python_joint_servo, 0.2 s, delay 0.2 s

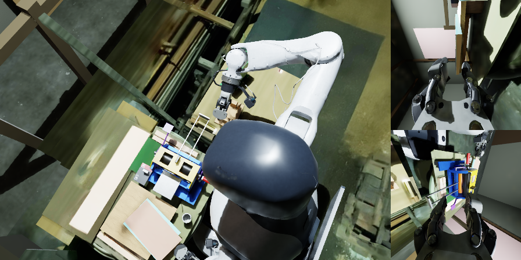R joints -90 20 72 -110 -121 14 -68, 256 -276 285, -18 75 -64, -3 64 77, 43. L joints 134 -99 -109 -83 160 57 43, 144 284 79, 99 -13 -1, -1 0 -100, 29. Camera 150 125 1337, 15 -27 -95, -87 -50 0
right.servo_j([-1.573, 0.348, 1.262, -1.912, -2.110, 0.246, -1.182])
right.gripper.move(0.043)
left.servo_j([2.339, -1.728, -1.903, -1.453, 2.787, 0.997, 0.745])
left.gripper.move(0.029)

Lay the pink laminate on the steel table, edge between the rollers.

right.gripper.move(0.044)
left.servo_j([2.279, -1.769, -1.935, -1.456, 2.828, 0.955, 0.738])
left.gripper.move(0.026)
